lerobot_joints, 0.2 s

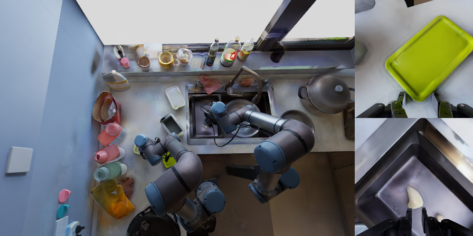R joints 103 -61 119 -148 -90 75, 469 30 44, 0 -1 -100, 88 48 -1, 19. L joints 110 -60 123 -141 -98 -33, 376 455 12, -14 -20 -97, -82 57 0, 48. Camera 238 345 1339, 24 -7 -97, -28 -96 0
{"right_j1.pos": 102.9, "right_j2.pos": -60.6, "right_j3.pos": 119.2, "right_j4.pos": -148.3, "right_j5.pos": -89.7, "right_j6.pos": 74.7, "right_grip.pos": 21, "left_j1.pos": 110.3, "left_j2.pos": -59.6, "left_j3.pos": 122.6, "left_j4.pos": -141.0, "left_j5.pos": -98.0, "left_j6.pos": -33.3, "left_grip.pos": 55}

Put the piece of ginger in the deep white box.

{"right_j1.pos": 101.8, "right_j2.pos": -56.9, "right_j3.pos": 120.2, "right_j4.pos": -153.1, "right_j5.pos": -89.7, "right_j6.pos": 72.5, "right_grip.pos": 68, "left_j1.pos": 110.3, "left_j2.pos": -59.6, "left_j3.pos": 122.6, "left_j4.pos": -141.0, "left_j5.pos": -98.0, "left_j6.pos": -33.3, "left_grip.pos": 55}
